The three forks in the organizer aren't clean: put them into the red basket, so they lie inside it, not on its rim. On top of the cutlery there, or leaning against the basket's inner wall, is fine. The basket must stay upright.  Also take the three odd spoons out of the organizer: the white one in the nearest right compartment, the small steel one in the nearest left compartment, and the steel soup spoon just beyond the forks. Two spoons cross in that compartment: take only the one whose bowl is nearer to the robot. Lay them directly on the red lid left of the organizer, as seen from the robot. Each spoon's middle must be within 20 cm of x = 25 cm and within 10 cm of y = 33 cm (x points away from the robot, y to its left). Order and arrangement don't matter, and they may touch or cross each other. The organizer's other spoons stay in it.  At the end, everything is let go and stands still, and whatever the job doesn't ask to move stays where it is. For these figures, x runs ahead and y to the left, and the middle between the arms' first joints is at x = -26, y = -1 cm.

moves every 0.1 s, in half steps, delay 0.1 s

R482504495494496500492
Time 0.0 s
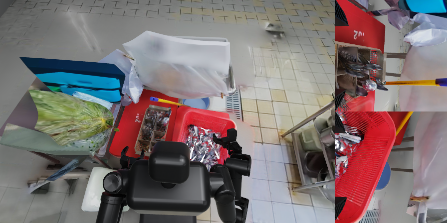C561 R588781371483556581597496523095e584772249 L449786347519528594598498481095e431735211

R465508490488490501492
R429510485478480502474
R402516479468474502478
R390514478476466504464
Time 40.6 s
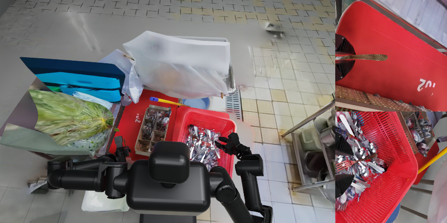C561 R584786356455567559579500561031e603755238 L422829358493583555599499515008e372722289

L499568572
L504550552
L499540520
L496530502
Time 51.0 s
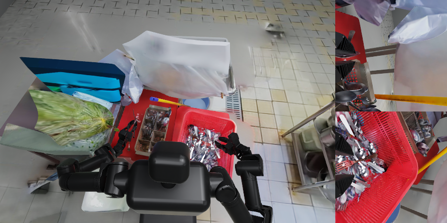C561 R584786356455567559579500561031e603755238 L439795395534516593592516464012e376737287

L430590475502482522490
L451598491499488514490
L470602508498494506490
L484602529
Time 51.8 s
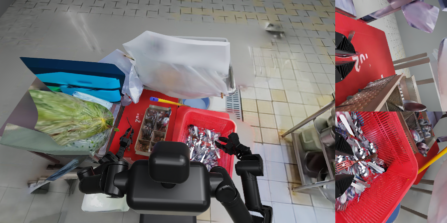C561 R584786356455567559579500561031e603755238 L426833398522519596592528473012e394762287

L496536506
L496532500
L496526498
L496516498
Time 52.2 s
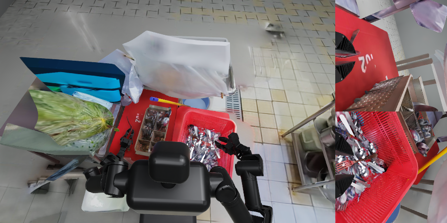C561 R584786356455567559579500561031e603755238 L426838399522518596592528474013e400767289

L498508498
L500506500500500500531
L500506500500500500531
L500502500500500500526
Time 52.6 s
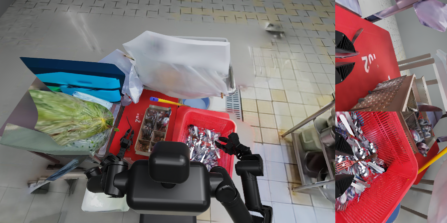C561 R584786356455567559579500561031e603755238 L426839399522519596592528473024e401768289

L500498500500500500511
hold
hold
hold
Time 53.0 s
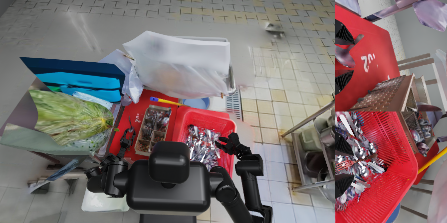C561 R584786356455567559579500561031e603755238 L426839399522518596592528473042e402768289

hold
hold
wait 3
L497490492
L497478482
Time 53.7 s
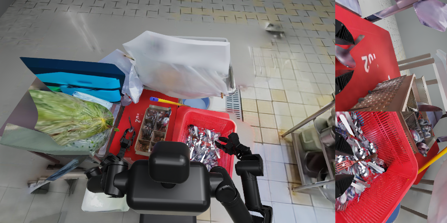C561 R584786356455567559579500561031e603755238 L426839398522519596592528474042e399766288

L498458464498500498500
L501442452494500496500
L512438447475492486500
L520462465475492486500
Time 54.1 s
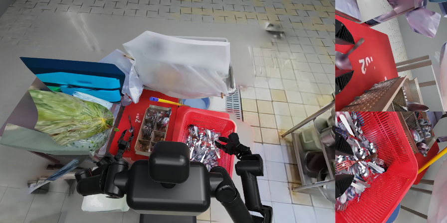C561 R584786356455567559579500561031e603755238 L423829390517527595594523476042e387754283

L538452463467492482500
L533450450450482475500
L552428444448484472500
L562438440446480476500
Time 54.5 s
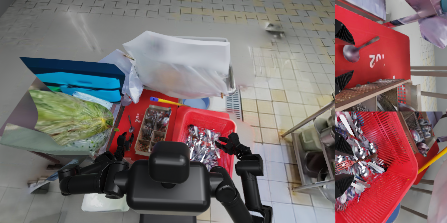C561 R584786356455567559579500561031e603755238 L428822382513550586598504483042e376737283

L564442439447476482500
L574446441449476482500
L576448445449476483500
L583456452452474479500
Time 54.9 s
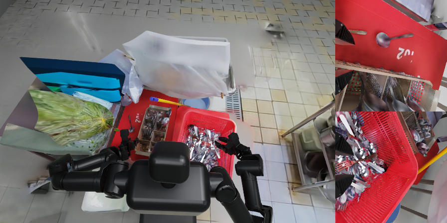C561 R584786356455567559579500561031e603755238 L439813367506581559599488506042e372726288

L590462464460470473500e528582506
L594480467462466467500e538598501
L598490471463464460500
L603502481462470477500
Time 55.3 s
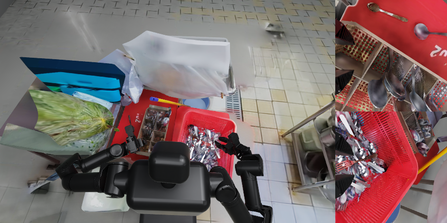C561 R584786356455567559579500561031e603755238 L460808355517594529588473538042e381744292

L605512489462478495500
L600526495470488500500
L576540501478494506500e548502609
L534538504488498507500
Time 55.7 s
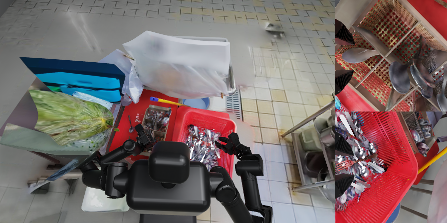C561 R584786356455567559579500561031e603755238 L478814353514599507583484554042e395759301

L511530507496500504500
L500518502
L504504502e497490512
L504500504e495488512
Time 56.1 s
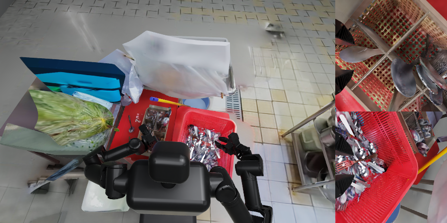C561 R584786356455567559579500561031e603755238 L479818353512599505583487554042e397758308

hold
hold
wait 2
L500508500
L500516502500500502500
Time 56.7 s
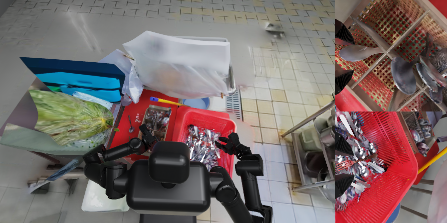C561 R584786356455567559579500561031e603755238 L480818354513599506583486554042e397757310

L500540502496500506500
L504558500495500508500e518502523
L502568500497500508500e516500525
L500570500496500506500
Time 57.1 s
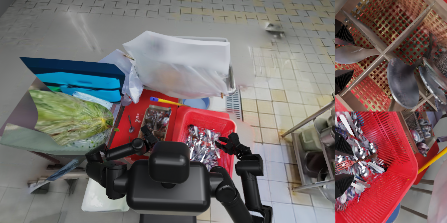C561 R584786356455567559579500561031e603755238 L480828354508600503583492555042e400758312

L500562500496500504500
L498554502
L500542500
L500534500e507498512
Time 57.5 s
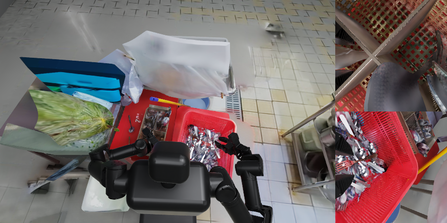C561 R584786356455567559579500561031e603755238 L480838354506600502583494555042e402759313

L502524500e505494516
L500514502
L502506500
L504502500
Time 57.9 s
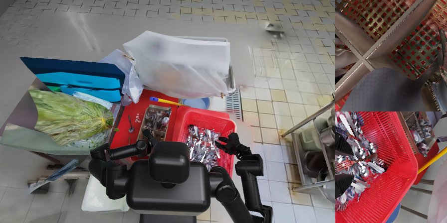C561 R584786356455567559579500561031e603755238 L479843354506600502583494555042e403759314

L504500500500500500488
L502498500500500500488
L502496500500500500480
L502494500500500500486e499488516
